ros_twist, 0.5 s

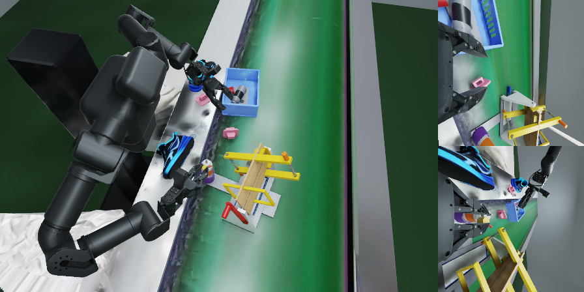R 256 -41 175, 26 89 -37, 96 -28 0, 23. L 273 364 138, 78 -25 -58, -25 -96 8, 80. Camera 441 -513 1197, -13 50 -86, 97 24 -1

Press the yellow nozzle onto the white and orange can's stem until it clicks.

right_twist: {linear: {x: -0.010, y: 0.072, z: 0.043}, angular: {x: 0.01, y: 0.00, z: -0.52}}
right_gripper: {position: 0.000}
left_twist: {linear: {x: -0.024, y: -0.148, z: 0.003}, angular: {x: -0.05, y: -0.11, z: -0.42}}
left_gripper: {position: 0.080}
